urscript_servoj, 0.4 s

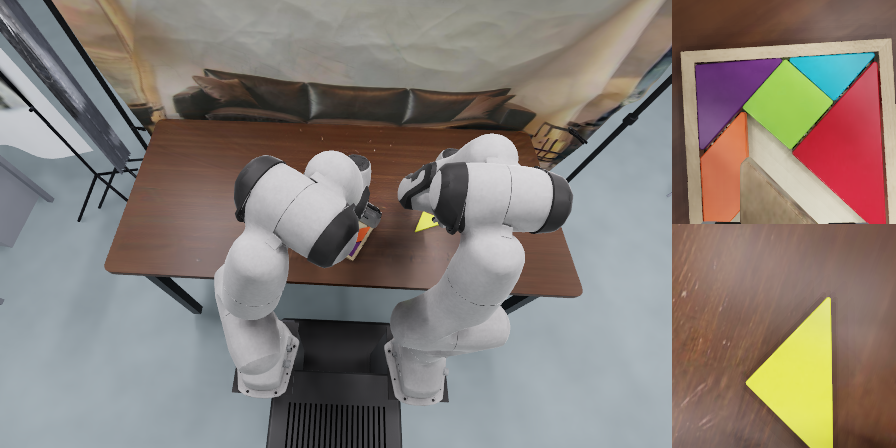R joints 2 12 -9 -148 4 161 103, 448 -278 98, 3 -1 -100, -93 -38 -2, 78. L joints -66 15 32 -144 -21 155 -119, 400 -10 99, -1 0 -100, 53 85 0, 32. Camera -190 37 1125, 48 0 -88, 4 -100 2
servoj([0.0357, 0.2020, -0.1493, -2.5770, 0.0619, 2.8024, 1.8057]) # right
rq_move(0) # right
servoj([-1.1525, 0.2704, 0.5653, -2.5053, -0.3606, 2.7063, -2.0685]) # left
rq_move(149) # left

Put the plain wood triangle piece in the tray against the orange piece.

servoj([0.0345, 0.1965, -0.1487, -2.5648, 0.0713, 2.7665, 1.8024]) # right
servoj([-1.1996, 0.2380, 0.6042, -2.5205, -0.3150, 2.6728, -2.1741]) # left
rq_move(159) # left
